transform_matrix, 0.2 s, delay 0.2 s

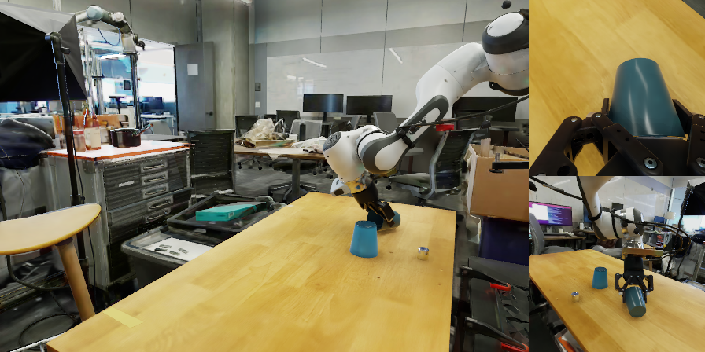R 454 -286 30, -38 -48 -79, -79 62 0, 74. Camera 249 816 400, 50 -84 -21, -86 -51 0
matrix: -0.486 -0.786 -0.382 0.454 -0.619 0.618 -0.485 -0.286 0.617 0.001 -0.787 0.030; gripper: 0.074

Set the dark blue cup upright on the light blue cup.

matrix: -0.530 -0.787 -0.316 0.455 -0.678 0.617 -0.399 -0.274 0.509 0.002 -0.861 0.082; gripper: 0.033
